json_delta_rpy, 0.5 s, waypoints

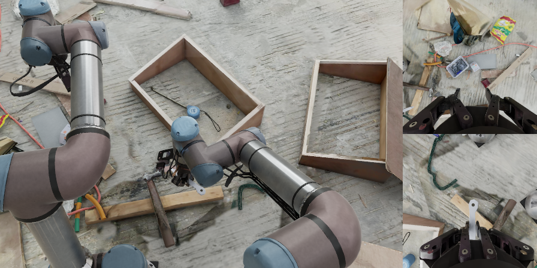R 301 75 140, 0 0 -100, -79 61 0, 20. L 562 480 336, 0 0 -100, 86 51 0, 69. Camera -289 24 1305, 56 1 -83, 1 -100 0

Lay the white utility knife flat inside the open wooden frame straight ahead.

{"right": {"position": {"x": 213.0, "y": -10.7, "z": -15.8}, "rotation": {"roll": 0.0, "pitch": 0.0, "yaw": 5.5}, "grip": 0.00}, "left": {"position": {"x": -0.1, "y": 0.0, "z": 0.2}, "rotation": {"roll": 0.0, "pitch": 0.1, "yaw": 0.1}}}
